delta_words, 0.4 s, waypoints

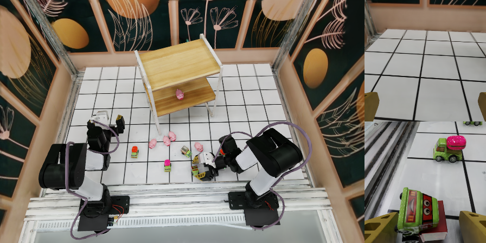R 58 947 317, -90 41 -13, -14 0 99, 56. L -340 861 528, -9 23 97, 100 -2 9, 93. Camera 967, 0 86 51, 100 0 0

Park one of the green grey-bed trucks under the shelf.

R down 3 away 5 tipright 1 close 22 L right 0
